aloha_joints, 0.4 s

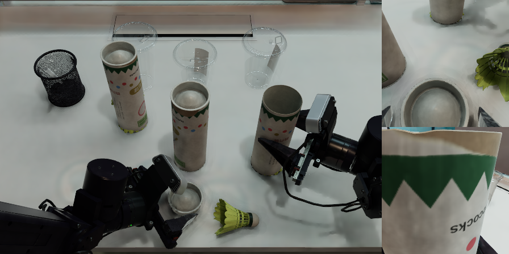R joints 3 115 46 65 -59 -6, 425 -130 116, 46 89 -4, 89 -46 1, 64. L joints -30 103 36 33 23 17, 327 38 27, 45 -72 -53, -85 -53 0, 84. Camera -4 9 702, 59 1 -81, 1 -100 -1
[-0.523, 1.805, 0.622, 0.574, 0.408, 0.297, 0.96, 0.048, 2.011, 0.800, 1.142, -1.036, -0.099, 0.73]

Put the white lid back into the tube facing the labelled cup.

[-0.534, 1.850, 0.645, 0.616, 0.390, 0.278, 0.96, 0.048, 2.011, 0.800, 1.142, -1.036, -0.099, 0.27]
